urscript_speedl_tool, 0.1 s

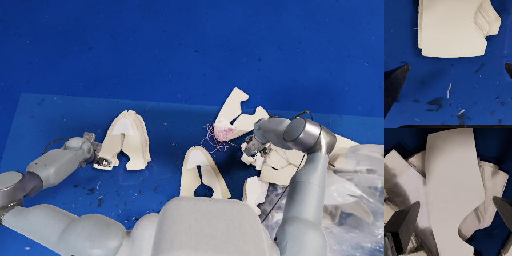R 326 1405 375, 6 100 -1, -69 5 72, 84. L -430 1372 292, 0 100 1, 99 0 -14, 100. Camera 1447, 1 94 33, 100 -1 0

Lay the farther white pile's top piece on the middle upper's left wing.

speedl(in_tool([0.002, 0.020, 0.025, 0.00, 0.00, 0.00]), a=5) # right
rq_move(41) # right
speedl(in_tool([0.000, 0.000, 0.000, 0.00, 0.00, 0.00]), a=5) # left
rq_move(0) # left
